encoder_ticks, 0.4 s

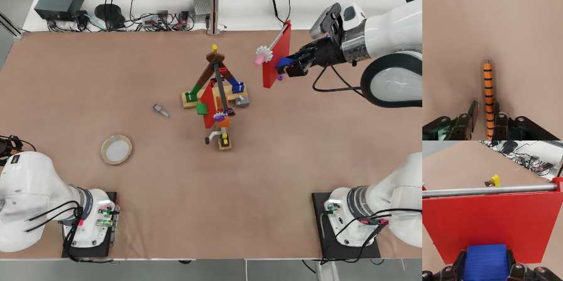R joints 60 -38 -26 -151 8 154 -25, 395 -205 406, 31 59 -75, 83 -55 -10, 51. L joints 97 19 -33 -147 34 163 -41, 225 902 21, 0 2 -100, 97 -24 0, 21. Camera -53 19 934, 35 1 -94, 0 -100 -1
2731,1612,1756,326,2141,3805,1762,51,3151,2267,1675,378,2435,3899,1585,21

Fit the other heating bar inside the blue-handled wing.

2731,1613,1756,326,2141,3805,1762,11,3143,2280,1681,391,2444,3897,1563,22
